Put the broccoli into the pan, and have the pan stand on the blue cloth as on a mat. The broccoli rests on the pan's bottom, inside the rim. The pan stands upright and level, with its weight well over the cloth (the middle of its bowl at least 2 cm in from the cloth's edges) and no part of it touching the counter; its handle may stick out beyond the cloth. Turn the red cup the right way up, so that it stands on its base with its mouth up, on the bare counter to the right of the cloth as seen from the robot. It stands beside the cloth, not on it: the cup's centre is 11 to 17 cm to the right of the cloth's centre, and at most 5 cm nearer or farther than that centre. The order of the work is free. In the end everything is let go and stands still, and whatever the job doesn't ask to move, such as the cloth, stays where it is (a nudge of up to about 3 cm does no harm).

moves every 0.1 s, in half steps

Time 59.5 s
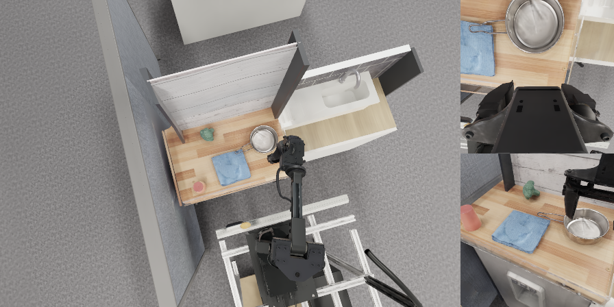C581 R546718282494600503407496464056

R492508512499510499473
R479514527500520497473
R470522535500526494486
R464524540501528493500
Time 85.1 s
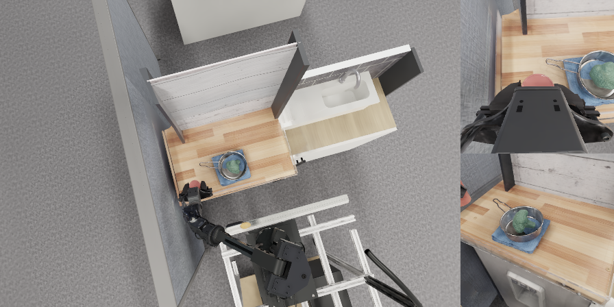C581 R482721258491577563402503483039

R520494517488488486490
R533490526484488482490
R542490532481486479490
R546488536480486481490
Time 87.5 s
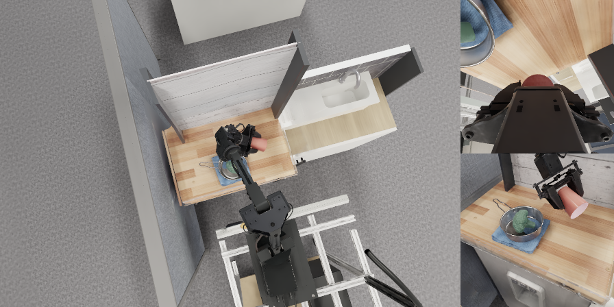C581 R526726296561579502478520405039

R530548518477482472490
R530548518478480474490
R531550516478480474490
R527550515481484476490
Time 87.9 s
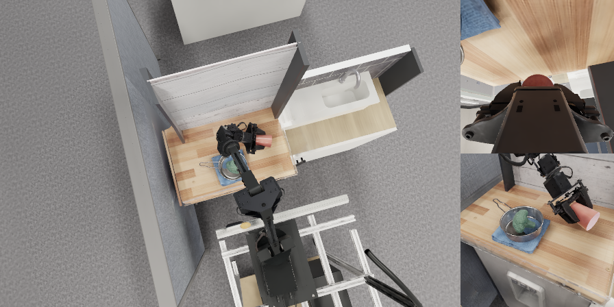C581 R531735299574567501494508401039

R523550514483486481490
R514542508488492486490
R509536503494496492490
R504522501496498496490
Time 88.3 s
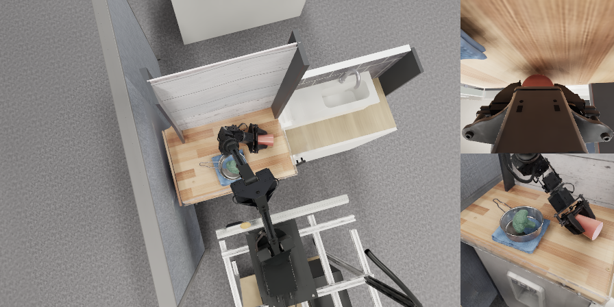C581 R533742301580561500499501400039

R501516501
R501510501500498500518
R501510499500498500518
R503510497499498499512
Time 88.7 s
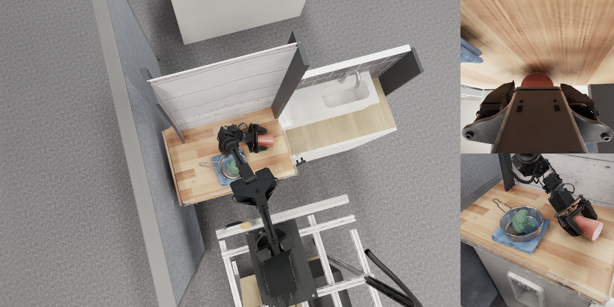C581 R533742301580560500499501400054

R503508497
R501504496499500510500
R501502493499500521500
R504498496499500533500
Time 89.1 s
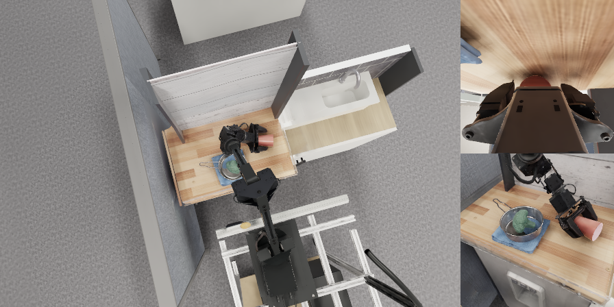C581 R533743301574567501500501400055

R504494496501500540500
R506492500501502540500
R506494500501502540500
R506494503502502541500
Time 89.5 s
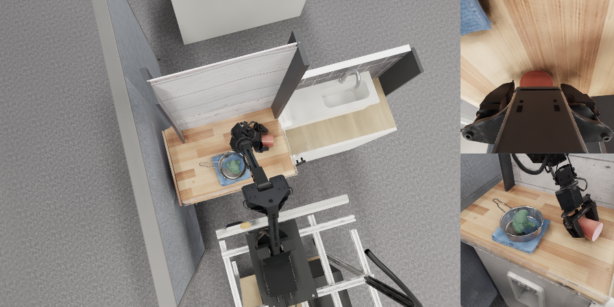C581 R534743301555584500500500400055

R507492501501502540500
R507494501502502538500
R507494501502502538500
R508494500501502540500
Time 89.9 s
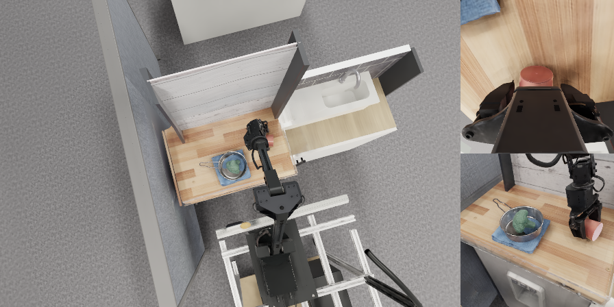C581 R535742301525597498500498400055

R508494500501502540500
R508494500502504538500
R508494500502504538500
R508496500502502538500
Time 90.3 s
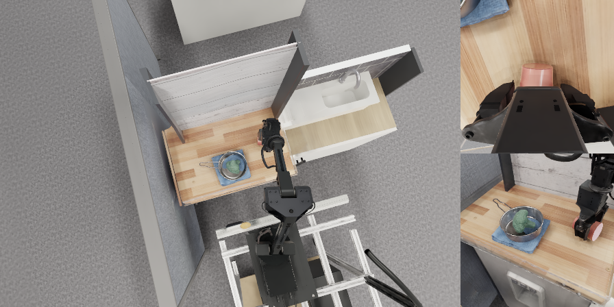C581 R536742301495600498501498400055

R508498500501502537500
R507498498499504538500
R506502500499504538500
R507502498499504538500
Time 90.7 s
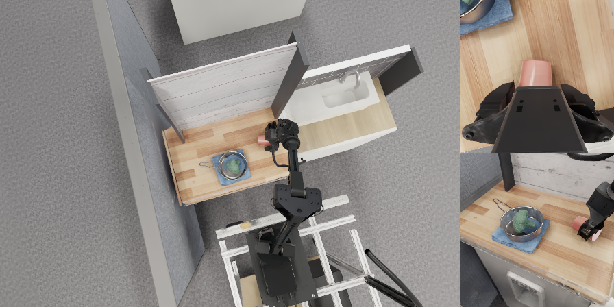C581 R537742301467594499500499400055

R506506497497502538500
R506502500498502534500
R506504500498502528500
R503502500499502516500
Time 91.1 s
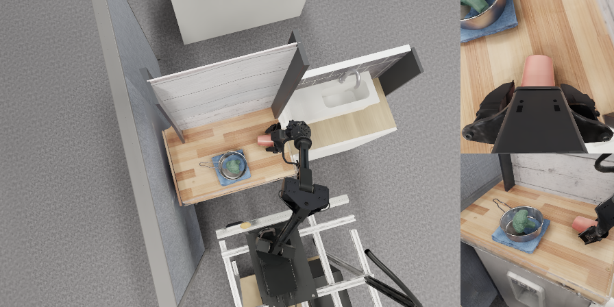C581 R538743301447585498499498400055

hold
hold
hold
R489498503
R482498507
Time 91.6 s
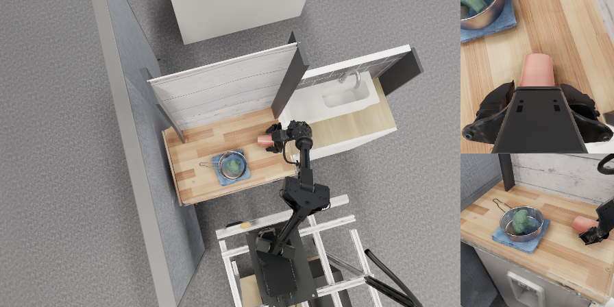C581 R538743301446584499499498400055

R486498506500498500471
R492500503500500500471
R496502499500500500483
R497502500500500500484
R497502500500500500484
R496502499
R498490493498502496490
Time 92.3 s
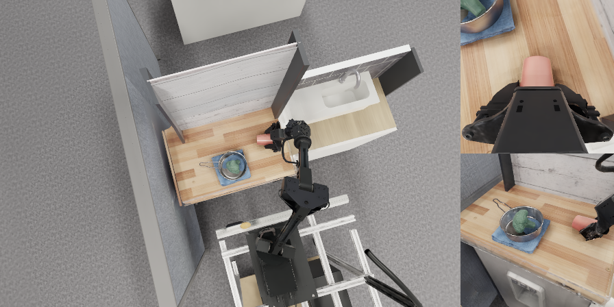C581 R537742302446584499499498400042

R501478490498502490490
R504478490498502479490
R504480490498504470490
R501488490498504465490
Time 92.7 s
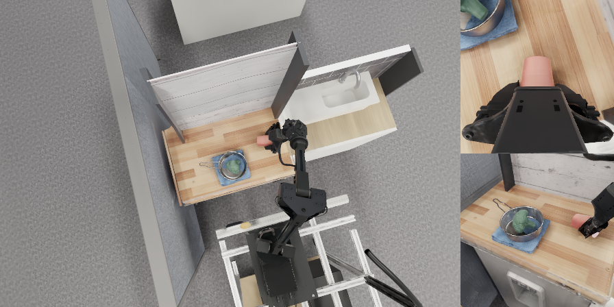C581 R538739300459591497494494400042

R500492489498504462490
R500492489498504465490
R500492492498502465490
R500494492496502463490
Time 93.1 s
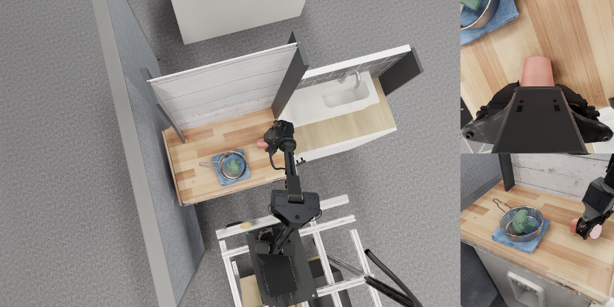C581 R538739297485599493488491401042

R498494490498502465490
R500494489498502465490
R501494487496504463490
R501494484495504462490
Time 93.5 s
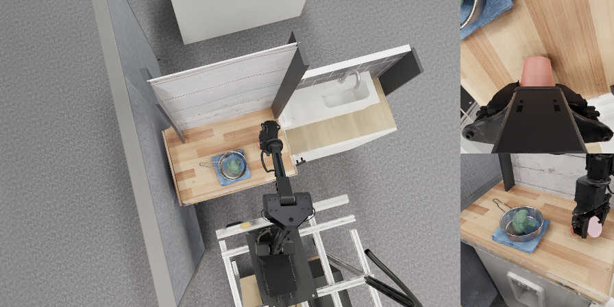C581 R538738297509599493482494402042

R501496482493502463490
R501496482492502465490
R502496483492504465490
R502498483493504463490
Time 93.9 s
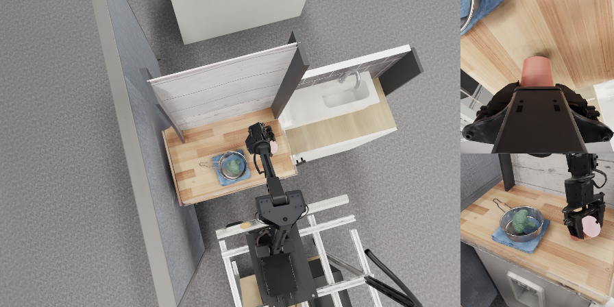C581 R539736293537592487475496403042

R501498484493504463490
R501496484492504462490
R501496487492504462490
R501498487493504463490
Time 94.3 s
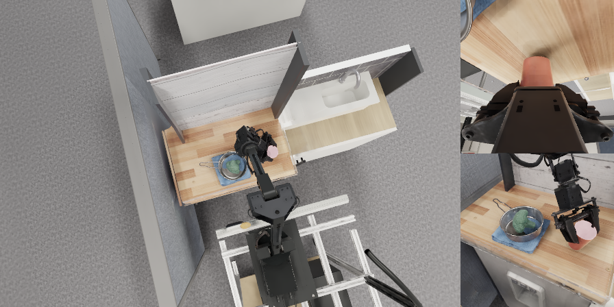C581 R539736289560578479470498405042

R501496490495504465490
R501494493494504469490
R501496493495502473490
R501498499498500484490
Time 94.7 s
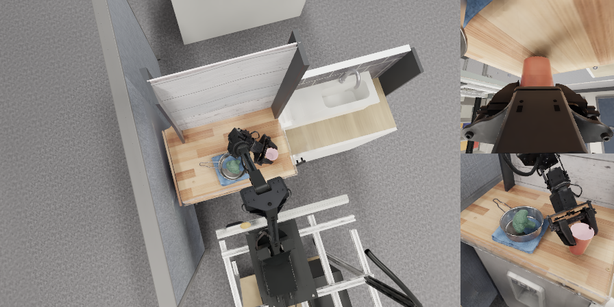C581 R540735287573563474467500406042

hold
hold
R501496501
R501496501
hold
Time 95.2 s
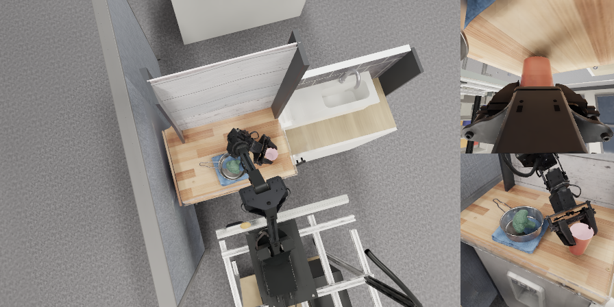C581 R540735287574562475467500406042

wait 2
R500506500
R499512501
R500512503
R500510503
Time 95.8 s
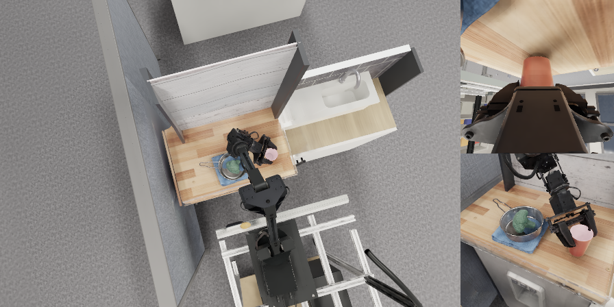C581 R540737287574562474467500406042

R499510501
R499508501
R499506501500500500514
R500506500500500500514
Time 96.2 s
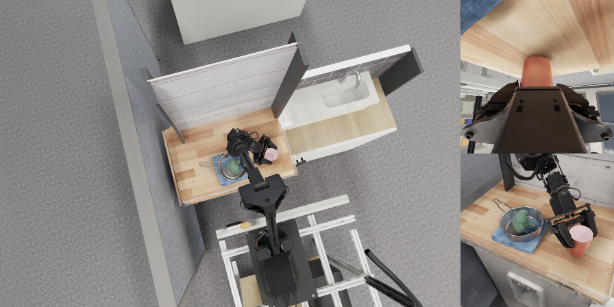C581 R540737287575561474466501406045

R499506501500498500510
hold
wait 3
R492482503
R479464508
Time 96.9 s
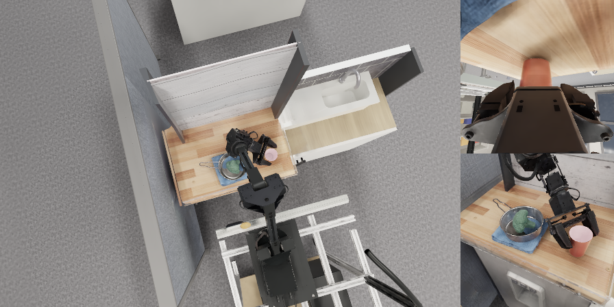C581 R539737288575561474467501406055

R472440509
R470422508
R475420503
R482426499
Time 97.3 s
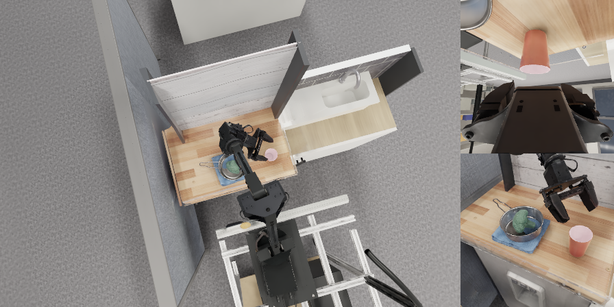C581 R534723290576560475468501405055

R491456497
R496484499
R500496497
R500496497
R500496497
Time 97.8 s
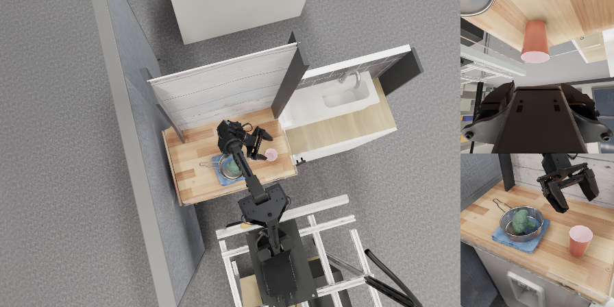C581 R533719290576560476468502405055

R500496497
R500496497
hold
hold
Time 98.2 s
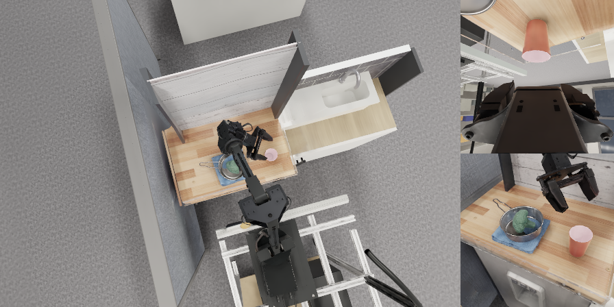C581 R533719289576561476468502405055

hold
hold
hold
hold
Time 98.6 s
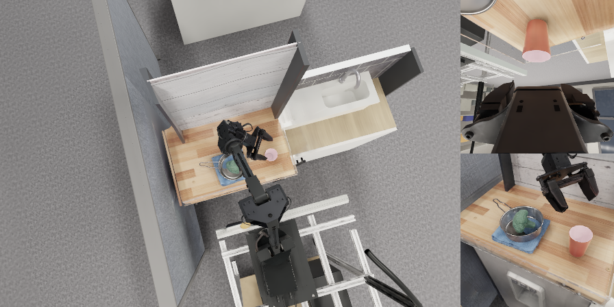C581 R533719289576561476468502405055

hold
hold
hold
hold
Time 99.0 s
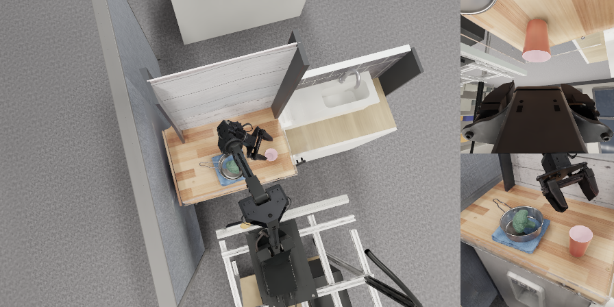C581 R533719289576561476468502405055

hold
hold
hold
hold
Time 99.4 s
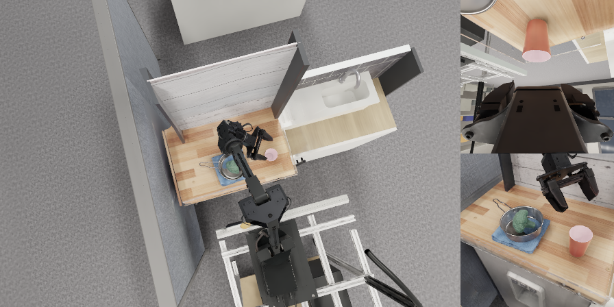C581 R533719289576561476468502405055

done
